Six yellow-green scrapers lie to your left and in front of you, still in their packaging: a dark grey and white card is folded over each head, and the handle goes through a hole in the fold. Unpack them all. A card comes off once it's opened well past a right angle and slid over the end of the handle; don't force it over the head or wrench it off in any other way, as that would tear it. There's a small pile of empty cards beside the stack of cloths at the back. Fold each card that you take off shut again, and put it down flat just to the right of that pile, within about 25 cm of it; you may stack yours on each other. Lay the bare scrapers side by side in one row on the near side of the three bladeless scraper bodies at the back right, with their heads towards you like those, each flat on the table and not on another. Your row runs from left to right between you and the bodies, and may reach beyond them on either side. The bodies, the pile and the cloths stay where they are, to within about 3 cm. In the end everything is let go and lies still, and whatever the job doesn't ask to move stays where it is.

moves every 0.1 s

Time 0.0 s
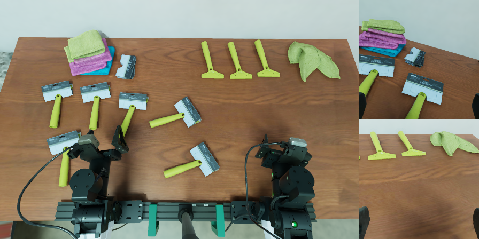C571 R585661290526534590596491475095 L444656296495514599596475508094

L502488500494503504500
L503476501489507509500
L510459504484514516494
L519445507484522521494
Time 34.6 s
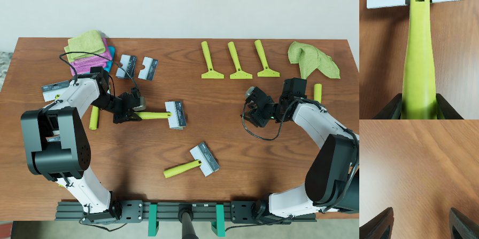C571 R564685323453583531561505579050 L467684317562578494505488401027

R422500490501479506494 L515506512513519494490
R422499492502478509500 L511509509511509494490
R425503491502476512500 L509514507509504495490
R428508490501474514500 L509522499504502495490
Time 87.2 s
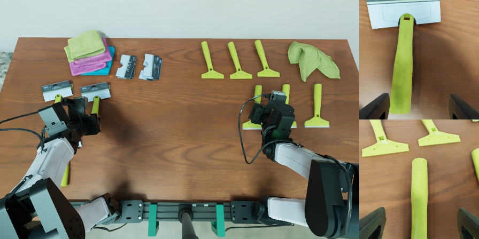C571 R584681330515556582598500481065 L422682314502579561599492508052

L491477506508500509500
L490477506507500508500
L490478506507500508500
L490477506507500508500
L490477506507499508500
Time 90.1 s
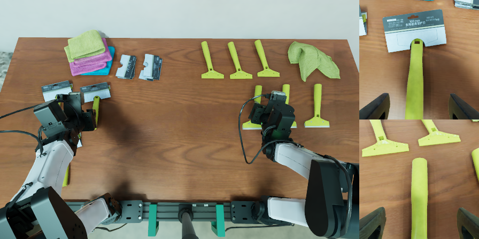C571 R584681330515556582598500481065 L418676320494571570600501507052

L494560497496502498500
L499576485492503496500
L505566481491503496500
L508551481492502496500
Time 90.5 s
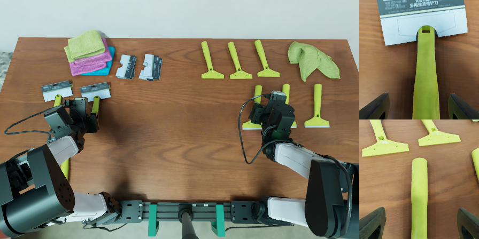C571 R584681330515556582598500481065 L415692321495572569600501506052

L509531483494502497500
L508521483495501497500
L508517483495501497500
L508516484495501497500
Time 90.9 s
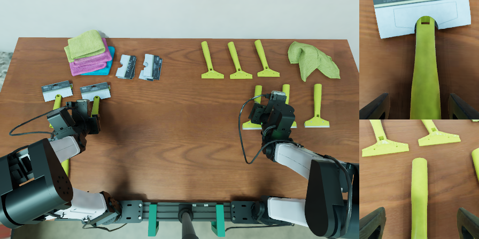C571 R584681330515556582598500481065 L415695321495572569600501506052

L507515485495501497500
L507515485495501497500
L506513488496501498460
L504509491497501499460
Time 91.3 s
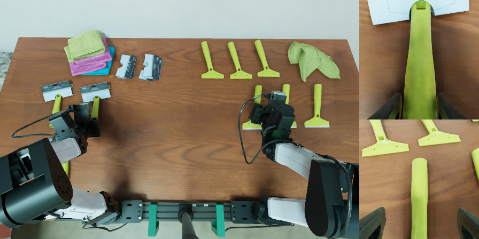C571 R584681330515556582598500481065 L416697318497574567600499505029

L502505495499501499470
L502504496499500499474
L501504496499500500474
L501504497498500500474
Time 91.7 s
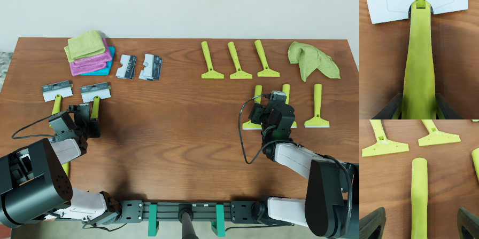C571 R584681330515556582598500481065 L417697318497574568600499505027

L499486501500500501490
L497467506502500502490
L497450508504500502490
L495437513506501504490
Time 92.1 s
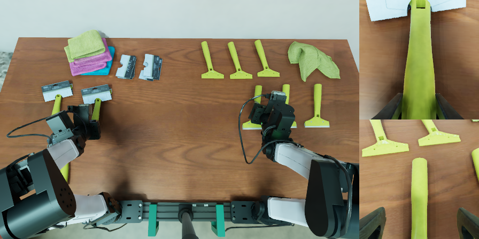C571 R584681330515556581598500481065 L419694314501579562600496504027

L502434517508507504490
L509433521511513505490
L527446520511529504490
L542458517511542503490
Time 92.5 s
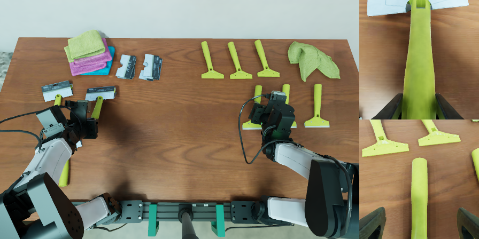C571 R584681330515556581598500481065 L424684312511581558599493491027

R497500499494492498500 L550467517511550503490
R495501498488485496500 L553471518513553502490
R486493503485473493496 L552475519513553502490
R479483510486465492500 L552476518514552501490
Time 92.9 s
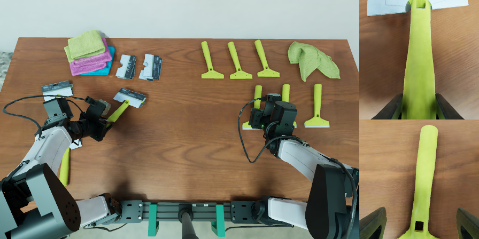C571 R582687325506573568600496496063 L440683311541580544582488445027

R465482508489459493494 L551476518515552501490
R455484505492457495500 L550477518516551500490
R446487501495458498494 L549480518516551499490
R438489499497458500500 L548483517516550498490
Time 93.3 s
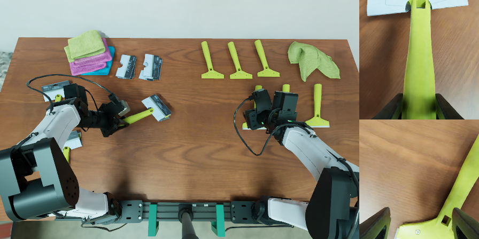C571 R570685323484583553594496535056 L456682311560578518544486411027

R434493497498460503495 L545488516516548498490
R434497495498461504500 L542491516516545497490
R434500493499462506500 L534496516515537497490
R434500492500462508500 L526500516514529497490
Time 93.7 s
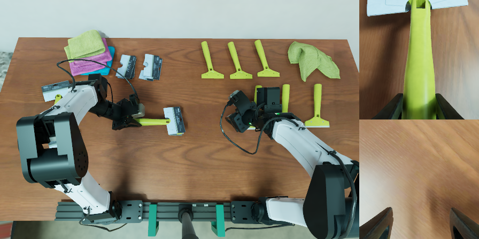C571 R551685319463585538574502567052 L467684311565576493502489401027

R436500491501462510494 L516505515512516497490
R437500490502462512494 L508508514510507498490
R442501490504461515494 L505513513508502499490
R447502490506460517500 L505519507504501499490
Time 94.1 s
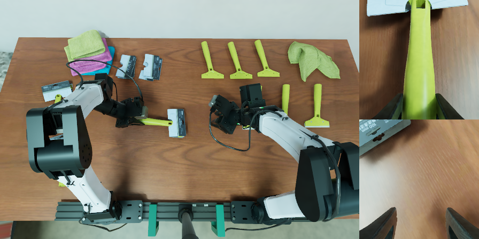C571 R534687316444580521545509589044 L469690314565576494494497400027

R457504492508459520494 L505522502501501501490
R463505493510459523500 L505520502501501503490
R474503496512465523495 L505511504502501504490
R484501499513470523500 L505505504502500505490
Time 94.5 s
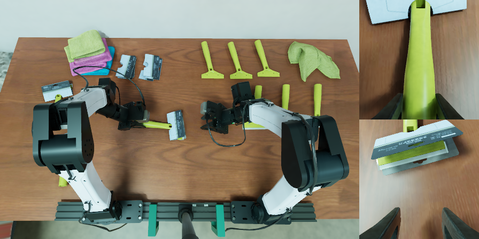C571 R525691312426568499509511599038 L469696313564577494493498400027

R491496502511480518500 L504502503501500506490
R495494506510488513500 L502501503500500507490
R496493505507494509500 L501500503501500507490
R497495505504497506500 L500500504501500506490
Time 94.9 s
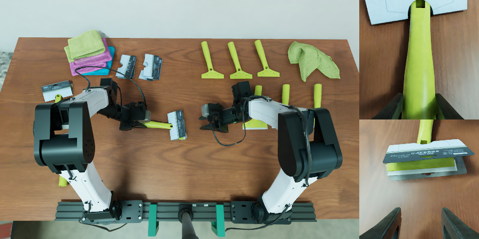C571 R524691312420560495496504600037 L470696313564577494493497400027

R498497505502498505500 L500500504501500506490
R499498504501499504500 L499500504502500506490
R499499504501499503500 L499500504502500506490
L498499503501500506490
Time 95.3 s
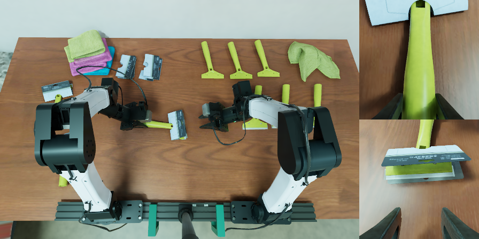C571 R523690313418558495495502600037 L471696314563577494493497400027

L497500502501500506490
L496501502501500505490
L496501502501500504490
L496501502
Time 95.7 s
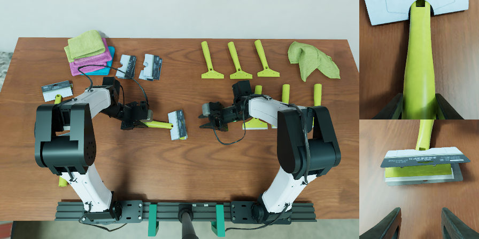C571 R523690313418557494494501600037 L471696314561579494494497400027

L496502502
L496502502
L496501502
R484512498499501502500 L496502502501500504490
R467523496499502505500 L496502502501500506490
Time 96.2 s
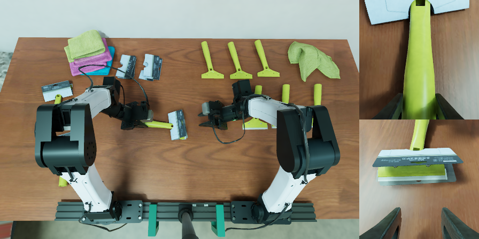C571 R522691317417556499495494600037 L471696314560580494493497400027

R462525489495502503500 L496502501501500507490
R464523475487501500500 L496502501501500507490
R468511481488502499500 L496502501501500506490
R468505487491502498500 L496502501501500506490
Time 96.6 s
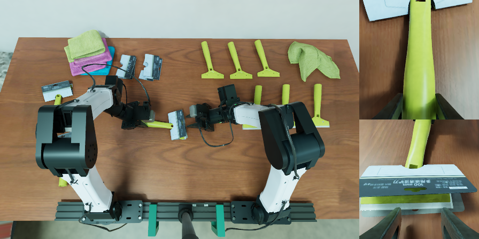C571 R510695315415552497494496600037 L471696314555583494493498400027

R471503487492502497500 L497501500500500504490
R474502489493502497500 L497501500
R478494494495503497500 L497501500
R479487496496504496500 L498500500
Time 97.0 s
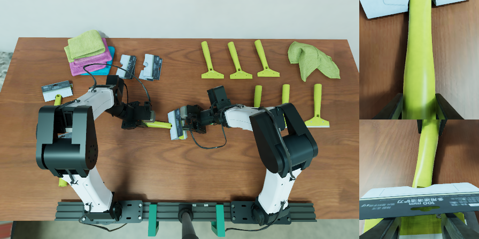C571 R502695312416554494494502600037 L470696314553585494492498400027

R479482499499506495500
R478478501501508493500
R481484504503508493508 L501501500500500494490
R483493505503508494508 L502502500499500489490
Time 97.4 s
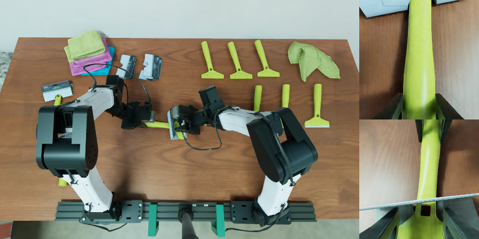C571 R497693311419559497499504600042 L470697314552585494492498400027

R496507505503507496511 L502503499499500487490
R507517502502505498508 L504503499499500486490
R505520498500506498500 L508501499499500487490
R499524492496508497500 L509501498499500488490
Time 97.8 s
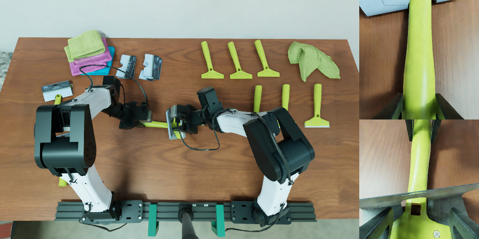C571 R496694314419558503503498600052 L468697314554584495492499400027

R488519494496507497500 L509501498498500489490
R479514494495505496500 L509501498498500489490
R478512492496502496500 L509501498498500489490
R481507498498502497500 L509501498498500490490
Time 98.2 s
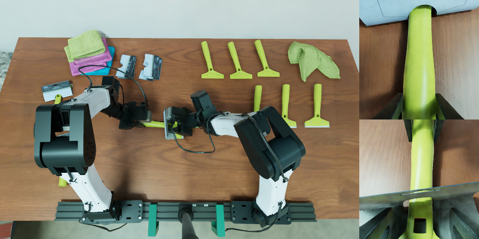C571 R491697313419559503505501600052 L468697314556583495492499400027

R490506500499503497500 L509501498498500491490
R494506500499503497500 L509500498498500492490
R496506498499503498460 L509500498498500493490
R497506498499503498460 L509500498498500493490
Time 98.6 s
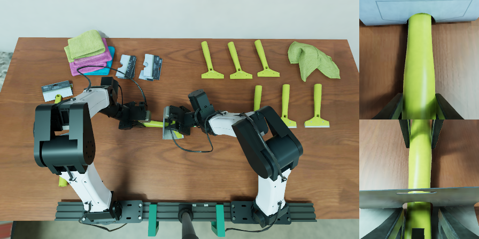C571 R489697314419558504506502600028 L468697314558581495493499400027

R498507497499503497468 L509500498498500494490
R499508499500503496478 L509500498498500494490
R499507498500503497477 L509500498498500494490
R499507498500503497478 L509500497498501494490
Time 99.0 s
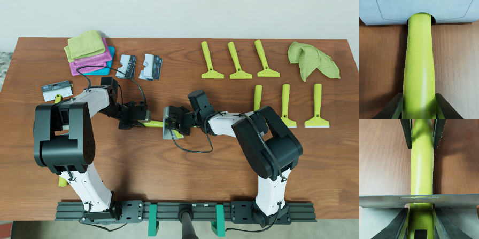C571 R489697313419558503505502600023 L468697315558581495493499400027

R499507498499503497490 L507487502500500494519
R500507498499502497490 L506473507502499495519
R500506497499502497490 L501459507502492496515
R502504497499501497490 L496444512503485497500
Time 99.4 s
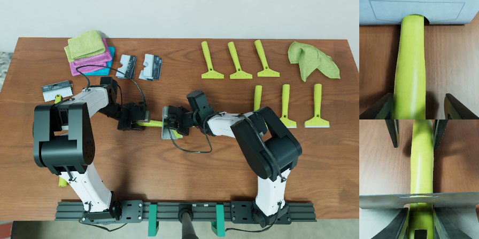C571 R488697314419559505507502600023 L467695313556582493495495400045

R502504497 L499443510500464498500
R503504498 L504451507497446500500
R503504498 L511465495491436495500
R503503498 L513477485485432489500
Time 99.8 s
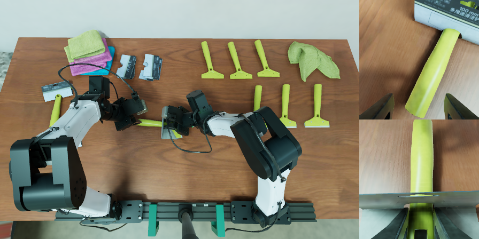C571 R488697314419559505507502600023 L464685316547585523542501409045

R503503498 L516483482486433482500
R503503498 L516484481488433478500
R502503498 L517483480492436474500
R502503498 L517483479495438471500
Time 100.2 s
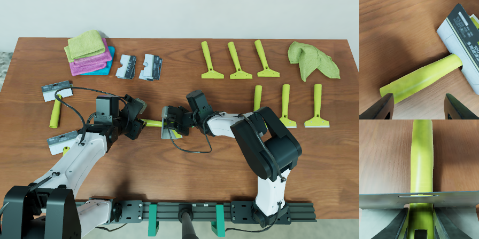C571 R488697314419559505507502600023 L467682311535581547587489453045

R502502499 L517485477496447471500
R502502499 L516487476497456473500
R502502499 L513490482498472480500
R502502499 L510492488499485486500
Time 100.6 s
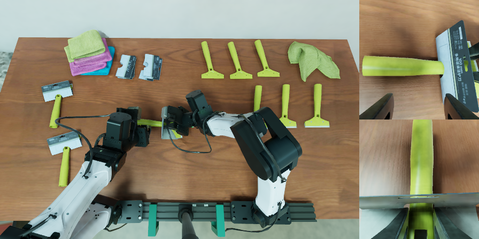C571 R488697314420560505508501600023 L471680305527576559596473491045

R502502499 L508493494500493490500
R502502499 L509493495501499492500
R502502499 L511491495501501493500
R502502499 L511491495502503494500
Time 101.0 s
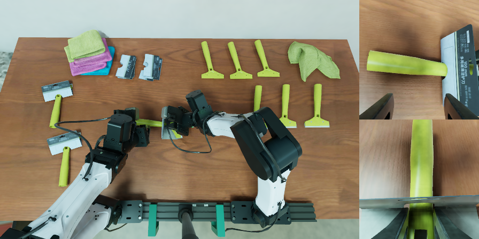C571 R488697313420560505508501600023 L470680305525576560595470497045

R501501499 L511491495502503494500
R501501499 L512492495501504494500
R501501499 L510494496501503495500
L508498496500503496500
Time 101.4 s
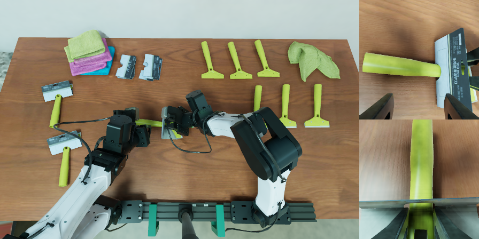C571 R488697313420560505507501600023 L471679304528574562595468496045

L506499497499502498500
L504500498
L502499499
hold
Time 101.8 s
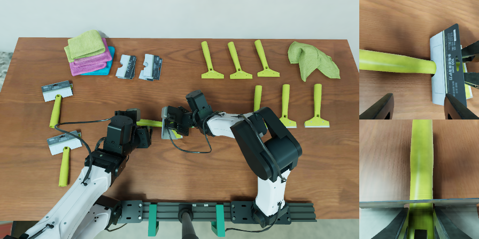C571 R488697313420560505507501600023 L473679303530574560594466495045

hold
L500498502
L500498502
L500498502
L500498502
L500498502
L500498502
L500498502
L500498502
L500498502
L500498502
L512504497501501501522
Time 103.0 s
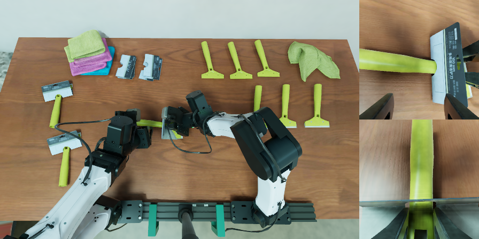C571 R488698313420560505507502600023 L473679303530574560594466494050

L523510491501501502522
L525520494501500503532
L516532497498497505522
L501539499496495507511
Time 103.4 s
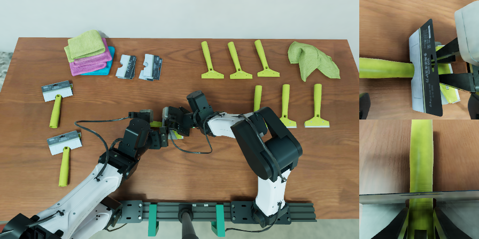C571 R489698313421561505508502600023 L483681304531572562594469489087

R498498500 L498533501496497505500
R498498501 L494523499497498503500
R498498500 L491517496497497503500
R498498501 L491512495498498502500
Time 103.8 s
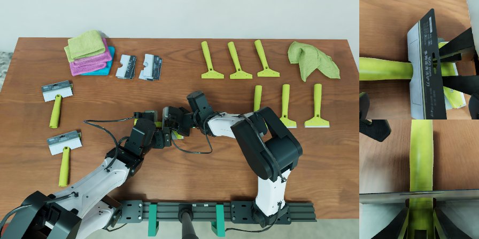C571 R489698313421561505508502600023 L485685305530573561595470490088

R498498501 L491511495498498502500
R498498501 L491511495498498502472
R498498501 L492511494498498502472
R498498500 L492511494498498502487
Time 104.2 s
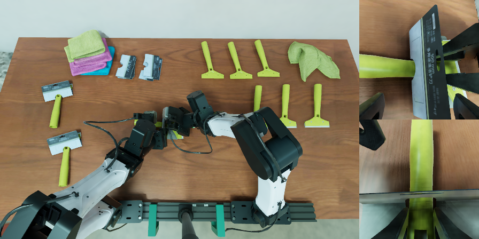C571 R489698313421561505508502600023 L484687304529574561595470490061

R498498501 L494508496
R498498501 L496504498
R498498501 L498501500
R498498501 L499500505500499500479
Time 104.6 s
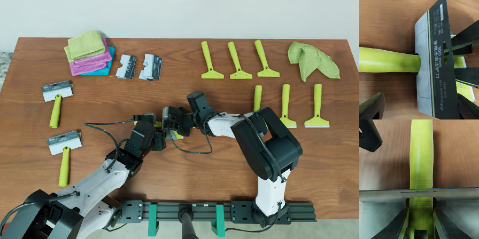C571 R489698313421561505508502600023 L483688304528575560595471491055

R498498500 L499499509500500500479
R498498501 L500498510500500500481
R498498501 L503493511501501499490
R498499501 L505490511502501498495
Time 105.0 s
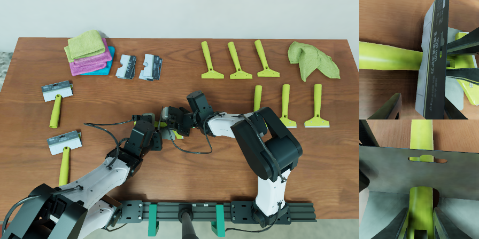C571 R489698313421561505508502600023 L481691304526577559596473494031

R498498501 L506488511503502498500
R499498501 L507488510503502498469
L507488510503502498469
L507488510503502498491
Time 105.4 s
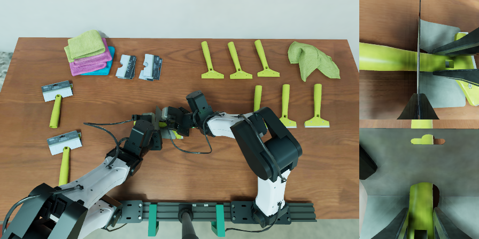C571 R489698313421561505508502600023 L481691304526577558596472494001

L506489510503501499500
L506489510503501499500
L505489509504501498500
R500485501501500502490 L506473511506501497500
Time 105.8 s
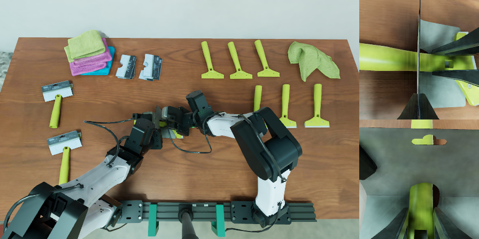C571 R489698314421561506508501600023 L481690305526578558596473493001

R499470503502500503490 L508456514507501496500
R505463503502500503490 L505449513508501496500
R510460502502499504490 L501448513509500496500
R521468498501498504490 L494460509507499497500
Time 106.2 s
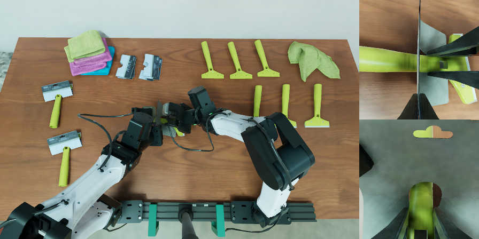C571 R491689314422562508510499600023 L483680305530576557595470490001

R530477495500498503490 L487469508506498499500
R541487492499498503490 L479479507505497501500
R551496490498499502490 L470488507504494505500
R558505490497500500490 L460498508503491508500
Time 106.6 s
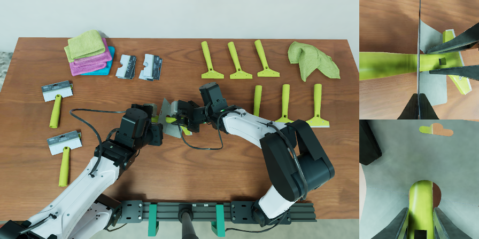C571 R498681312418558504505499600023 L488673303546572551588458479001

R563511493497501498490 L449504512504486512500
R566514497498506497490 L441508516505481517500
R554504496501507500490 L454507511505486516500
R543485498505519502490 L474509503504493518500
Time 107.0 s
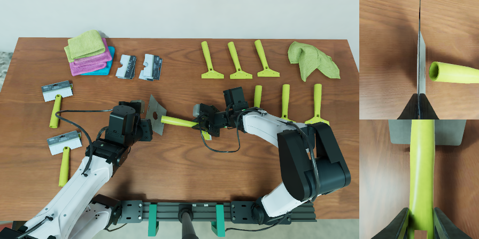C571 R518688310423563507514506599023 L475673308531574559594468490001

R540469505507532504490 L488513497503497522500
R542465516505542505490 L496518495502498529500
R544474521500548506490 L500522494501498534500
R547489525496550506490 L497525494502496540500
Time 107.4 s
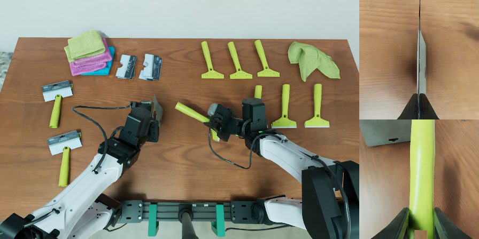C571 R529681313431560541549496587023 L478675309514576563599493487001

R550495528496551506490 L493525493503495544500
R552497532498551506490 L492531490502494547500
R553498533500551506490 L490535487501494549500
R550501531501552505490 L492537485500495546500
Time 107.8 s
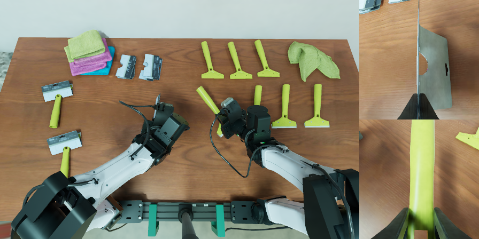C571 R542682321456559568583497556023 L481680311478570568592538490001

R547506528502553505490 L496539482499496542500
R540515520502553504490 L495525487503497536500
R534520514502552504490 L495512494507497531500
R527518508503547504490 L491499496508498523500
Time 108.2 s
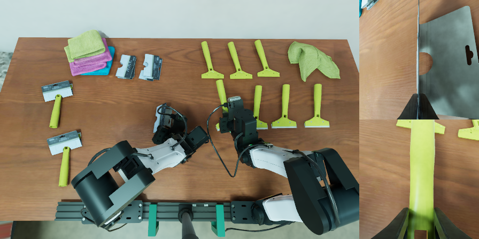C571 R550690326492561579599496513023 L483690308454561565573567488001

R523513506506541503490 L489493496508498518500
R517497510509530504490 L484474502507498509500
R512486513510520504490 L483460509507499503500
R507480515511513505490 L483456531505498500500
